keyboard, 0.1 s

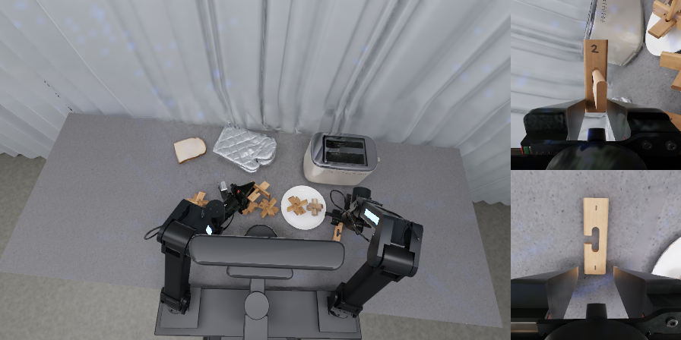R 356 1017 198, -1 100 0, -96 -1 29, 41. L 0 891 312, 69 14 71, 9 96 -28, 27. Camera 1054, 1 92 39, 100 -1 0

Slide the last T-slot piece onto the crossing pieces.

R> f6 s1 L> x11
